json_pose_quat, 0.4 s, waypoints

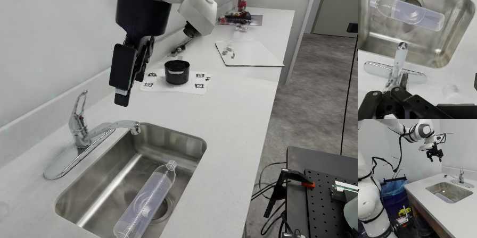R 554 172 267, 25 6 -97, -22 97 0, 88. Camera 347 478 460, 29 -77 -57, -93 -36 0
{"arm": {"position": [0.554, 0.172, 0.267], "rotation": [0.128, -0.112, 0.985, 0.014], "gripper": 0.088}}

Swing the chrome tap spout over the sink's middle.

{"done": true}
